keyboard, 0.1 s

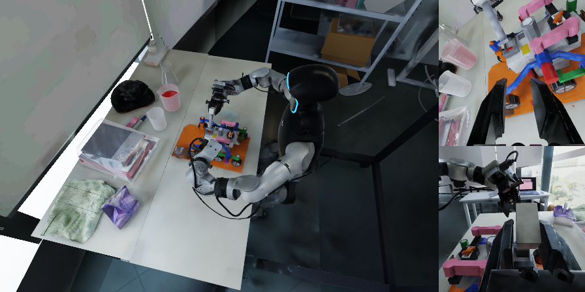R -31 705 608, -28 -15 -95, -96 0 29, 20. L -53 738 463, 12 45 89, 78 50 -36, 21. Camera 902, 0 85 53, 100 0 0

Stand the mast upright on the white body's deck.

R> f2 x20
